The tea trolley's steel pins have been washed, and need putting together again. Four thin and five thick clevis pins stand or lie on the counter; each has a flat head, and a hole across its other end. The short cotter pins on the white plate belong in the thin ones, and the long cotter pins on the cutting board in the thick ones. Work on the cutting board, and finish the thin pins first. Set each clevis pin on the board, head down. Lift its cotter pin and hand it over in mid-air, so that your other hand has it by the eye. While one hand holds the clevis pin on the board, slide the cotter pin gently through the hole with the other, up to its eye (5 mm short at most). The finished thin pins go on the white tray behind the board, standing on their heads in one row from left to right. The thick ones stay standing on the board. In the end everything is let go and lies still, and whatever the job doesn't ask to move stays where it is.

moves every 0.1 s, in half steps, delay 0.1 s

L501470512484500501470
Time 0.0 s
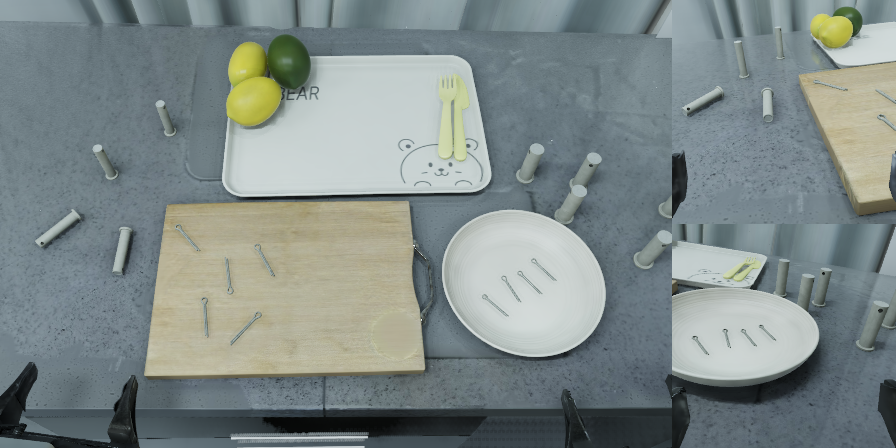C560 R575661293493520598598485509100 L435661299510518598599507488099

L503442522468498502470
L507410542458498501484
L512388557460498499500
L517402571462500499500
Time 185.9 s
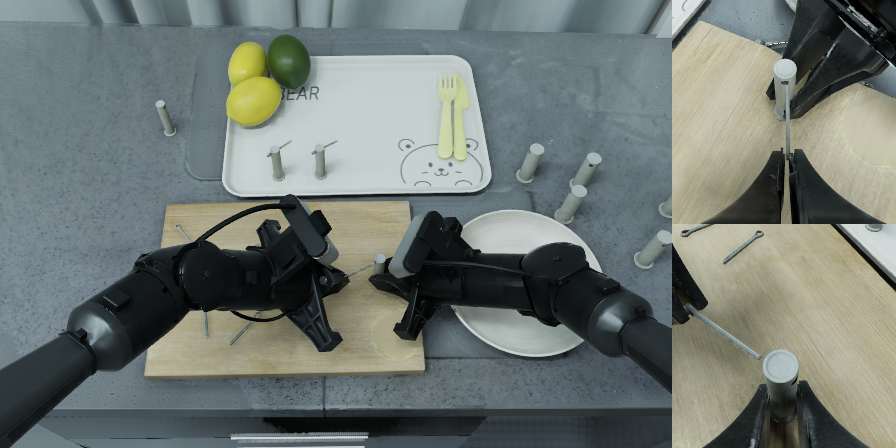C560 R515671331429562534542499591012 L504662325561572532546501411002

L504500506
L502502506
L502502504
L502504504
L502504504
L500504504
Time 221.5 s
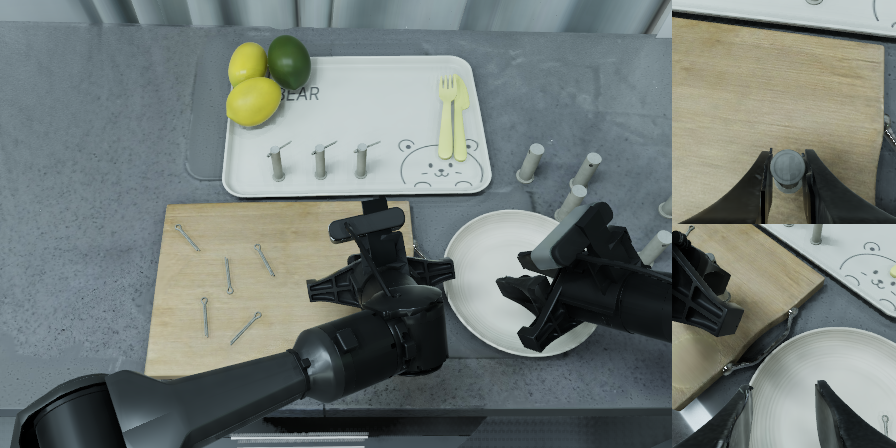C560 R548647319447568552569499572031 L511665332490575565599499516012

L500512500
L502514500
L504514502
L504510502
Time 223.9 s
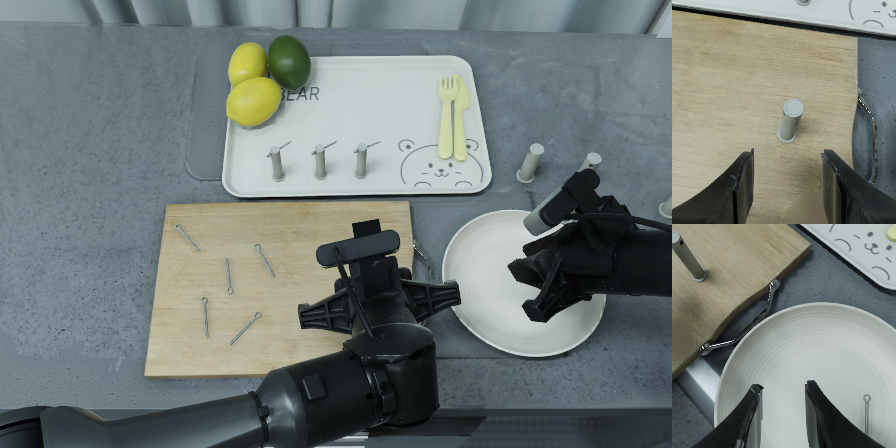C560 R553651324456581540570503571020 L509655321497576565599494512031

R529528516483504479500 L426522501461532517500
R531528516482504477500 L428524497461536513500
R531528514482504477500 L433522490464538504500
R533528514484504477500 L437520488464542498500
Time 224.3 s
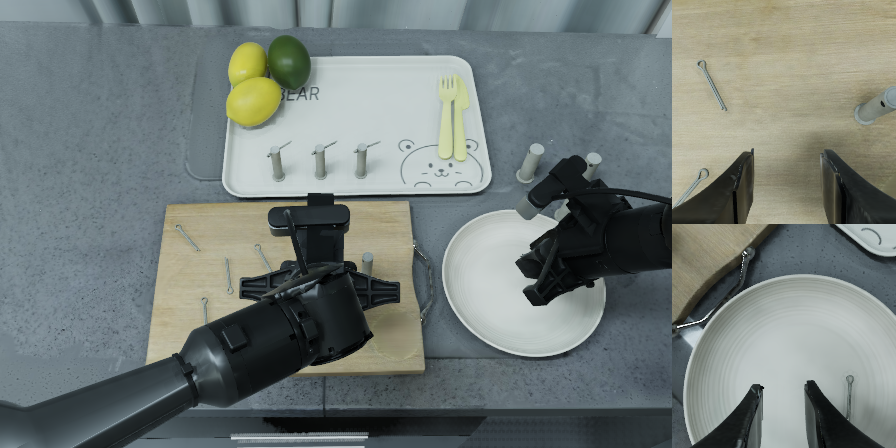C560 R557656328466589531572504569020 L495658322496587549600506496031

R535528512484506475500 L445514484469544490500
R537526512484506475500 L453510481473546486500
R537524510486506475500 L461504481480546477500
R537522508488504477500 L469498482486546471500
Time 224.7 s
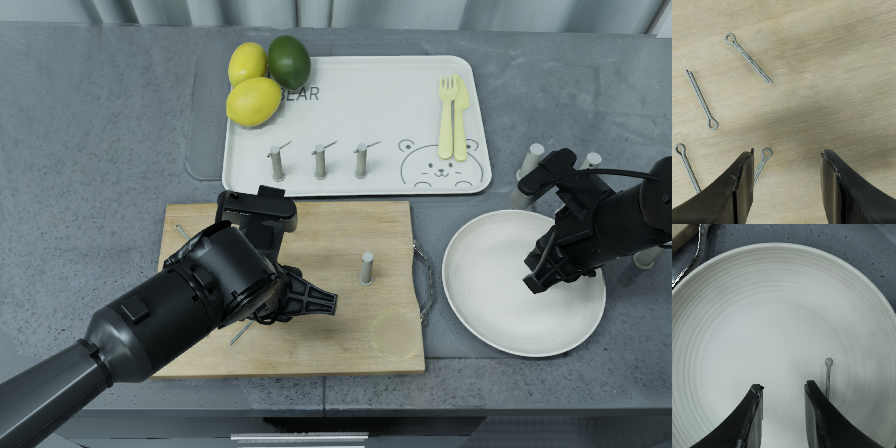C560 R561661331476595523575503566020 L482659320506594533596503473031

R532520506490504477500 L477490487496546466500
R532516504491504479500 L484484493506544464500
R530514502491502481500 L490476501515540461500
R528510500493502480500 L492472507523536458500
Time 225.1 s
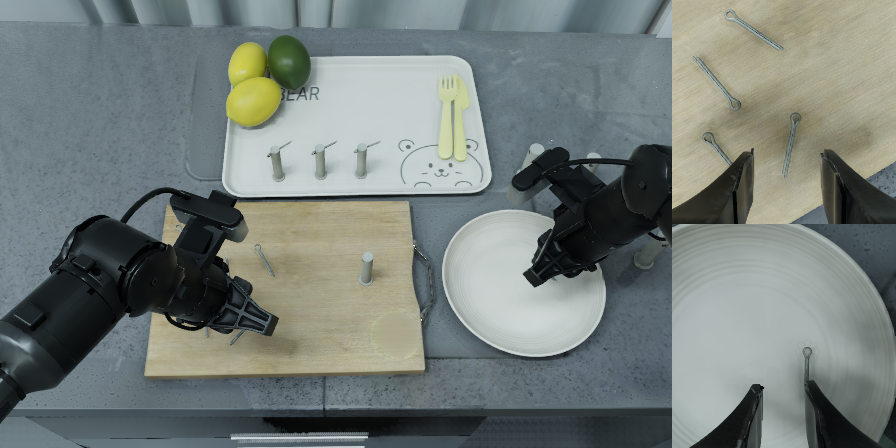C560 R565666333485598516577501564020 L473658316524593526586492450031

R526508496495500482500 L495466514532530462500
R524506494495500482500 L495460522538524463500
R520500493497500486500 L506466524528512470500
R520500493497498486500 L506468528528506472500
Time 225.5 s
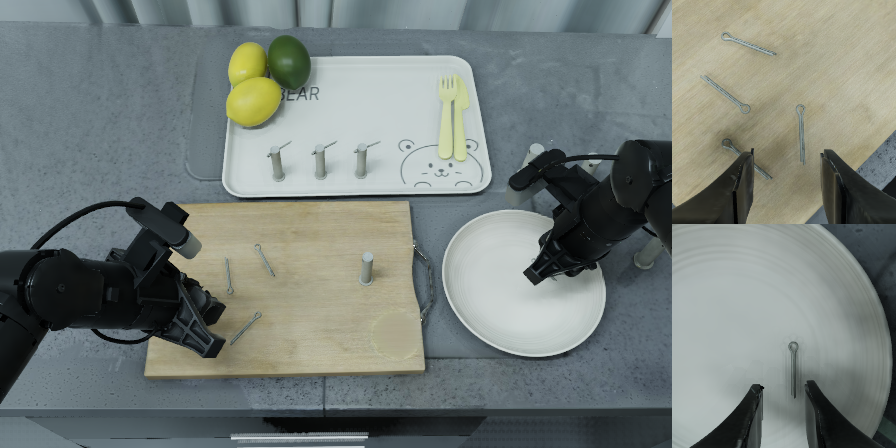C560 R567669333491599512578500562020 L467654316541585532573491432031

R518498493499498488500 L506470530526502474500
R517498491499498488500 L504470532526500474500
R517496491499498488500 L506470534524498476500
R517496489499498488500 L506470532521496479500
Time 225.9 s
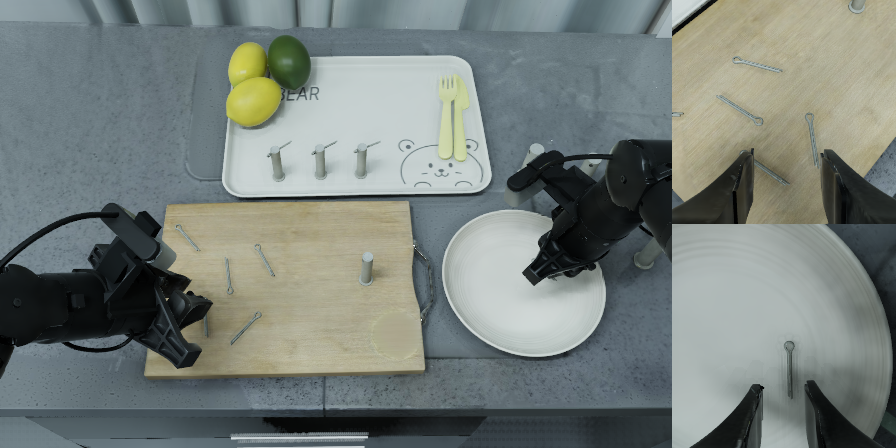C560 R568670333492599510579500561020 L465651316548578540568496427031

R515498489497496490500 L506472532519494479500
R515496491499496490500 L508474532515494479500
R515496489499496490500 L508476532515492479500
R515496487499496490500 L506474532515492479500
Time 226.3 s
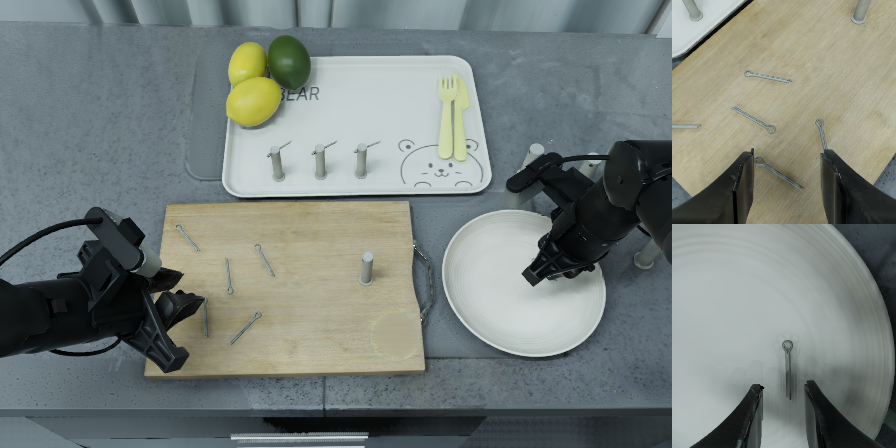C560 R568671333493599509579500561020 L463650317550574546566502425031

R515496487499496490500 L508476532513490479500
R515494487499496490500 L510478531507490480500
R515494487499496490500 L514480529505490480500
R515494487499496490500 L514482529503490480500
